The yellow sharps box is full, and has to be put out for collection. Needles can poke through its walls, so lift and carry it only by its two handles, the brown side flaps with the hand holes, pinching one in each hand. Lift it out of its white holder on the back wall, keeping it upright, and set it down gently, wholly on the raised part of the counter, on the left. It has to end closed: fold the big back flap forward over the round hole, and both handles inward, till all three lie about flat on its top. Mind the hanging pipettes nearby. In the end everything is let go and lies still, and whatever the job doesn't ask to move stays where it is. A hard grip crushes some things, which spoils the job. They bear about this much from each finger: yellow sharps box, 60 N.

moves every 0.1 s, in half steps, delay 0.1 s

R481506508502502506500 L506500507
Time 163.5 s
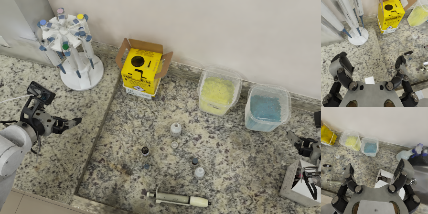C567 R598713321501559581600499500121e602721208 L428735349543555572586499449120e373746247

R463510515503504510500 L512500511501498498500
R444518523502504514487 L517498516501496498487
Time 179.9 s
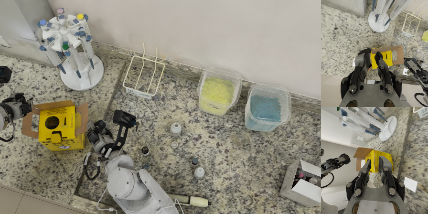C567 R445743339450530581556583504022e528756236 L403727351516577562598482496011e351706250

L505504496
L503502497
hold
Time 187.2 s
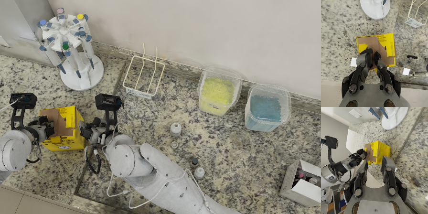C567 R446735335438552559573566518051e545733256 L413749342516577561598482497008e349706244

R540478494 L499492498
R525486499502500501508 L494470493501500502512
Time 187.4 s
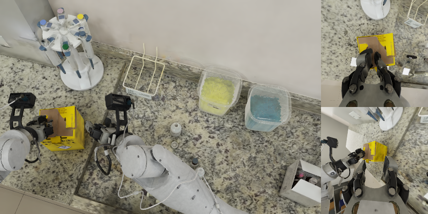C567 R452733334438552559573566518052e548733255 L412748342516577562598482497003e349706244

R521488494501500502508 L485444486500502500513
R524488495500500500505 L483436491502502499508
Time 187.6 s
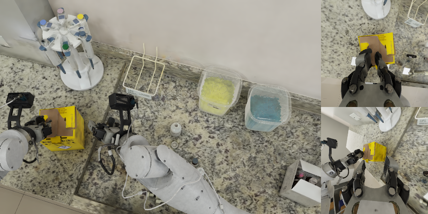C567 R454732334438551559572567518059e551733255 L411742340516578561598482496014e349707243

R512492497 L482442489502500499530
R502494499 L483446484502500499529
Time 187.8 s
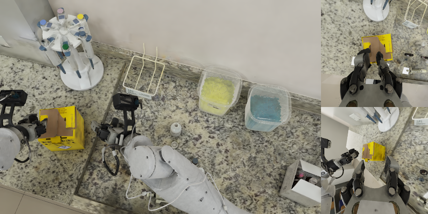C567 R455731333438552559573566518060e552733255 L409737339516578561598482497027e349708242

L485452486502500499517
L488462489
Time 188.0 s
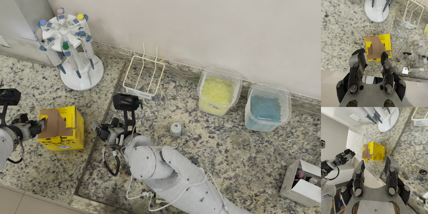C567 R455731333438552559573566518060e552733255 L406731337516578561598482497043e349709241

L492474494
L494478495502502501517
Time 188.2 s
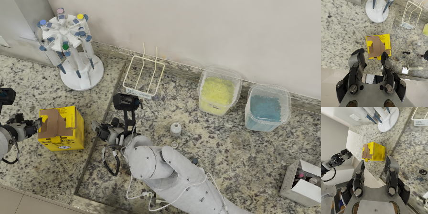C567 R455731333438552559573566518060e552732255 L406729336516578561598482497043e349709241

L494480493501502502517
L494482495500500500510e496486495
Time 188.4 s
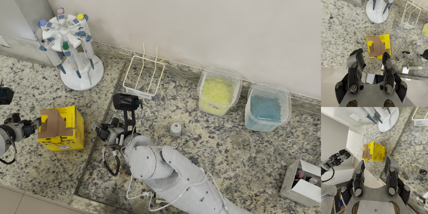C567 R455731333438551559573566518060e552732255 L405727336516578561598482496058e349709240

L497484497e496484495
L494488495
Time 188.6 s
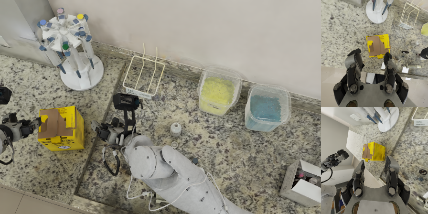C567 R455731333438551559573566518060e552732255 L405726335516577561598482497060e349708240

L494490495
L495488497
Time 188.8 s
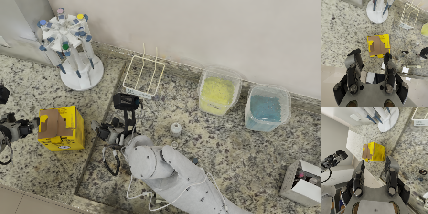C567 R455731333438551559573566518060e552732255 L404725335516577561598482497060e349707240

L495490497
L498494499
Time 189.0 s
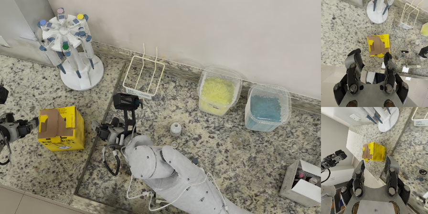C567 R455731333438551559573566518060e552732255 L404724335516578561598482497060e349707240

Le498492494
Le499492496
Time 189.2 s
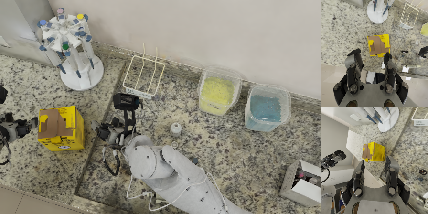C567 R455731333438551559573566518060e552732255 L404723335517577561598482497060e349707239

hold
hold
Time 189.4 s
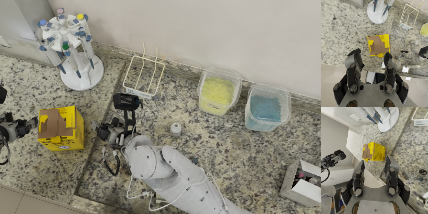C567 R455731333438551559573566518060e552732255 L404723335516577561598482497060e349706239

hold
hold
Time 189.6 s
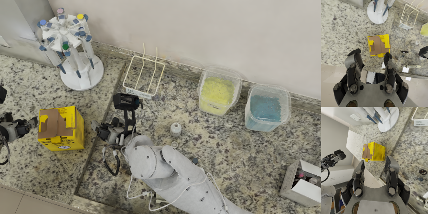C567 R455731333438551559573566518060e552732255 L404723335516577561598482497060e349706239

hold
hold
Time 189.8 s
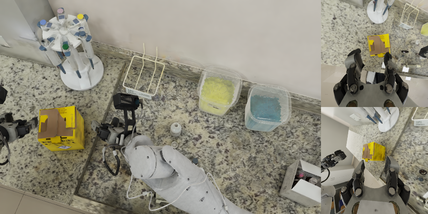C567 R455731333438551559573566518060e552732255 L404723335516578561598482497060e349706239

hold
hold
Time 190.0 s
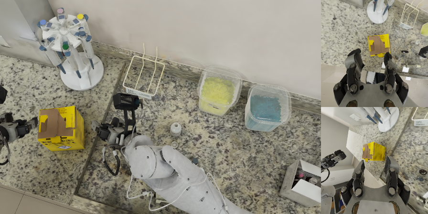C567 R455731333438551559573566518060e552732255 L404723335516577561598482497060e349706239

hold
hold
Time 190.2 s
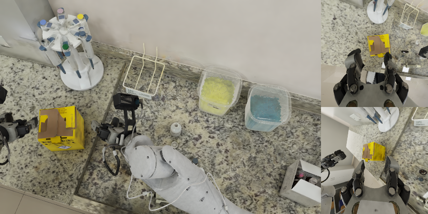C567 R455731333438551559573566518060e552732255 L404723335516577561598482497060e349706239

hold
hold
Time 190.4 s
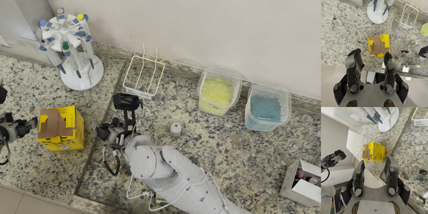C567 R455731333438551559573566518060e552732255 L404723335516577561598482497060e349706239

hold
hold
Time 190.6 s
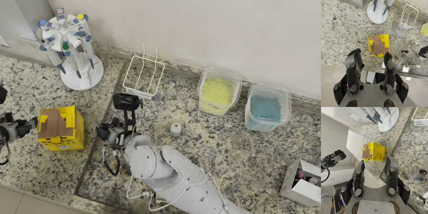C567 R455731333438551559573566518060e552732255 L404723335516577561598482497060e349706239

hold
hold
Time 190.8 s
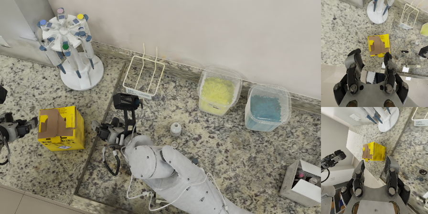C567 R455731333438551559573566518060e552732255 L404723335516577561598482497060e349706239

hold
hold
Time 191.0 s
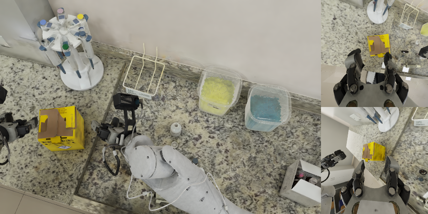C567 R455731333438551559573566518060e552732255 L404723335516577561598482497060e349706239

done
